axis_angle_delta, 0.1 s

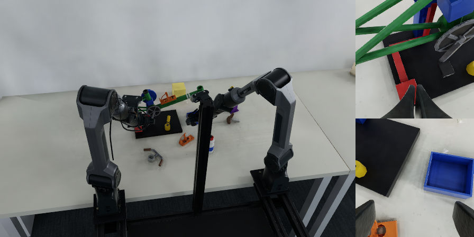R 333 -81 77, 54 32 -78, 41 -91 -8, 82. L 335 167 94, 62 -23 -75, -33 -94 3, 0. Camera -688 184 1000, 74 -13 -66, -16 -99 2

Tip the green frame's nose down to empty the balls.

right position: -1.8 1.4 2.9; rotation: -0.11 0.16 0.98 10.2; gripper: 7.5
left position: 0.5 0.5 -1.0; rotation: 0.84 -0.45 -0.28 1.7
